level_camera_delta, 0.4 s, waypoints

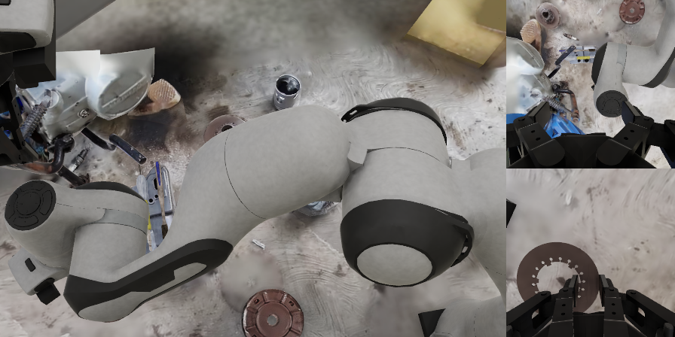R -287 945 175, -1 100 -8, -63 6 77, 25. L -246 498 261, 0 100 0, 15 0 -99, 85. Camera 1019, 0 93 38, 100 0 0

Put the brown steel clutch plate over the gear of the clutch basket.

R653458523488553501475
